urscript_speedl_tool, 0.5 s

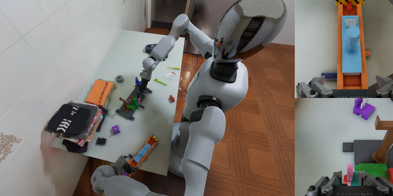R -67 918 612, -29 80 -53, -87 0 49, 27. L -94 959 163, 33 86 39, 76 0 -65, 89. Camera 1041, 0 82 57, 100 0 0

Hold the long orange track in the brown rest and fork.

speedl(in_tool([0.000, -0.002, 0.000, 0.00, 0.00, 0.00]), a=5) # right
rq_move(184) # right
speedl(in_tool([0.049, 0.005, 0.057, 0.00, -0.03, 0.01]), a=5) # left
rq_move(47) # left
